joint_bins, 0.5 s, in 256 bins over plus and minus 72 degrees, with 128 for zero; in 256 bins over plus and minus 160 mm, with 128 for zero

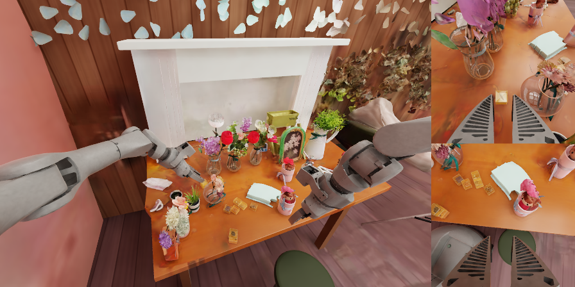R joints 90 -59 -170 -125 117 -29 -20, 427 -269 122, 25 11 -96, 43 -90 0, 42. L joints -12 37 73 -62 -37 31 -44, 684 101 77, 29 -52 -80, -87 -49 0, 39. Base. Camera 50 24 681, 84 0 -54, 0 -100 0

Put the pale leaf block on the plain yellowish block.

128 128 128 128 128 128 128 93 123 153 123 95 122 144 126 85 128 128 128
